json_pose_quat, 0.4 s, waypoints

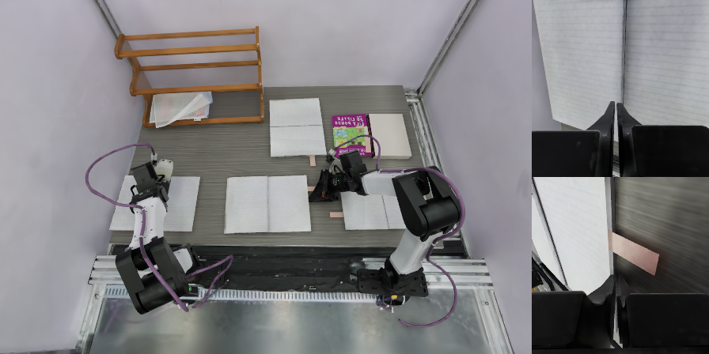R 269 -70 13, 16 72 -67, 6 -69 -72, 0. L 216 458 68, 49 38 -79, 5 -91 -41, 0. Camera -154 23 949, 47 7 -88, 6 -100 -5
{"right": {"position": [0.269, -0.070, 0.013], "rotation": [0.395, -0.915, 0.006, -0.086], "gripper": 0.000}, "left": {"position": [0.216, 0.458, 0.068], "rotation": [0.207, -0.945, 0.027, -0.251], "gripper": 0.000}}

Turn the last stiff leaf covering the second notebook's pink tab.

{"right": {"position": [0.268, -0.052, 0.037], "rotation": [0.413, -0.907, 0.007, -0.078]}, "left": {"position": [0.215, 0.458, 0.068], "rotation": [0.207, -0.945, 0.027, -0.250]}}
